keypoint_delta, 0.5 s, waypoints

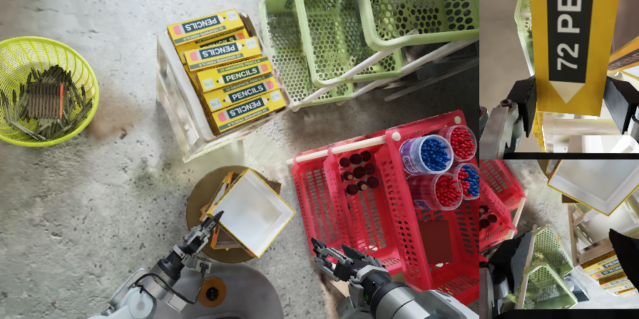R 338 516 -100, 8 95 30, -97 1 23, 68. L 168 770 -54, 67 0 74, 0 100 0, 51. Camera 1253, 28 95 12, 96 -28 0

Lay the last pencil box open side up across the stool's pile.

R500500500504500499496500501 L500508500501496499501505499
